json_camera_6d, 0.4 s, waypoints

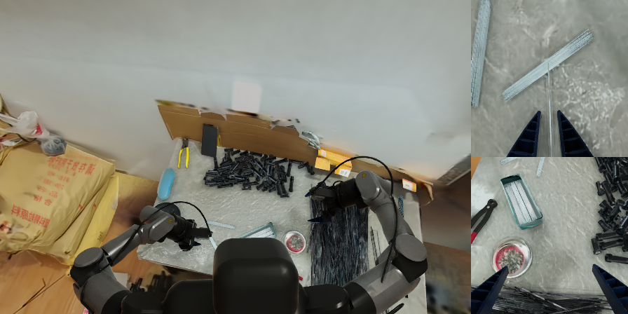R 292 199 1203, -60 39 70, 0 -87 49, 98. L -155 354 1283, 45 47 75, -8 87 -50, 18. Camera 1313, 2 -49 -87
{"right": {"position": [0.292, 0.199, 1.203], "rotation": [-0.800, -0.296, -0.522, 0.000, -0.870, 0.493], "gripper": 0.098}, "left": {"position": [-0.155, 0.354, 1.283], "rotation": [0.887, -0.164, -0.431, -0.080, 0.865, -0.495], "gripper": 0.018}}

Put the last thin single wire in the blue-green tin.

{"right": {"position": [0.292, 0.200, 1.203], "rotation": [-0.800, -0.296, -0.522, 0.000, -0.870, 0.492], "gripper": 0.098}, "left": {"position": [-0.155, 0.359, 1.293], "rotation": [0.887, -0.162, -0.431, -0.082, 0.865, -0.495], "gripper": 0.017}}
